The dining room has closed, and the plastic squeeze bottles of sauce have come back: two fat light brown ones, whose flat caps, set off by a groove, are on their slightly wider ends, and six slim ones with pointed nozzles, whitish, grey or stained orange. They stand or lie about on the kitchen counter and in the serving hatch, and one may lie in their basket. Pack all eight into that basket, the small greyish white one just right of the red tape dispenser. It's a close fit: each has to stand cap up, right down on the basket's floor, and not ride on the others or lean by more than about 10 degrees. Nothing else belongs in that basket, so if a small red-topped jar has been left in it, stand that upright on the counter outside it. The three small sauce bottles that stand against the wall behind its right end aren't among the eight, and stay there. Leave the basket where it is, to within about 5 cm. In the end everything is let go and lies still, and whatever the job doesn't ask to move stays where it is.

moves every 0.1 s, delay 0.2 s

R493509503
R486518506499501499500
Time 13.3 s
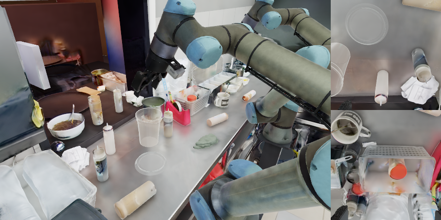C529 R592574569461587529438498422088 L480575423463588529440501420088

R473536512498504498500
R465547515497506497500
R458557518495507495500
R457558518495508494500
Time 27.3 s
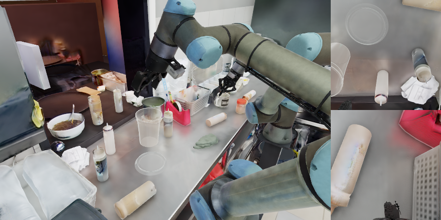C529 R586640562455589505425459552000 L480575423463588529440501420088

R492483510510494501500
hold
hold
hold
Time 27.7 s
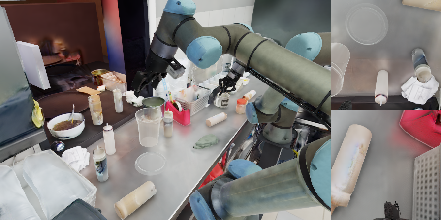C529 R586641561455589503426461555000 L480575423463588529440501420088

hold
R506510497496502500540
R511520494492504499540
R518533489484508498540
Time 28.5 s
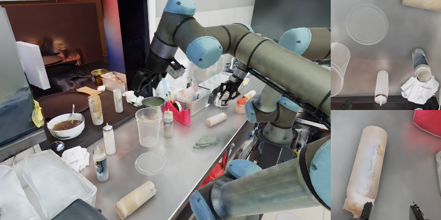C529 R592653558457590490432475569047 L480575423463588529440501420088

R504543487483508495509
R496541488491504497500
R492538489496501499500
R491528491
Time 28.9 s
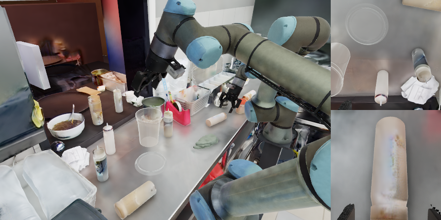C529 R595668553460588472440498580076 L480575423463588529440501420088

R493521493
R496510496
R498505497
hold
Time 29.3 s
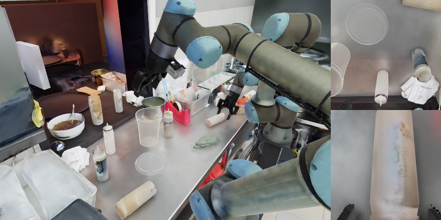C529 R592679550461587471440500580076 L480575423463588529440501420088

hold
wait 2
R500500500500500500460
R500500500500500500460
R500500500500500500460
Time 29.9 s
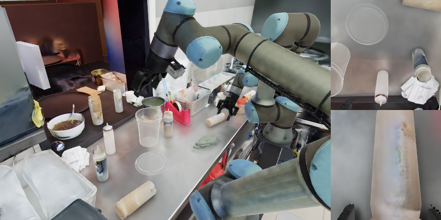C529 R592679550461587470440500580076 L480575423463588529440501420088

R500500500500500500460
R500500500500500500460
R500500500500500500460
R500500500500500500460
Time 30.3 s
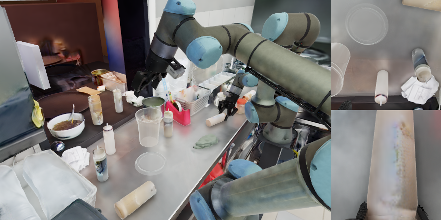C529 R592679550461587470440500580048 L480575423463588529440501420088

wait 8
R500489500
R500477500
R498455504506498501490
R497443507511495503490
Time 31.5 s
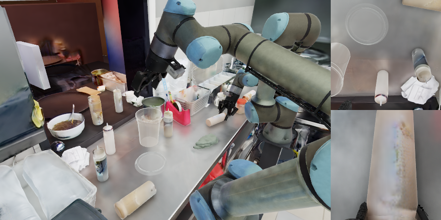C529 R592675549461587470440500580048 L480575423463588529440501420088

R491434516522488506490
R486435524529484508490
R480436532535481507490
R478438536536481505490
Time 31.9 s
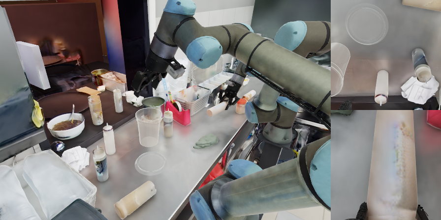C529 R590654554458590486431479569048 L480575423463588529440501420088

R478443538536481502490
R479446537536481500490
R479451537536482497490
R478452537536482495490
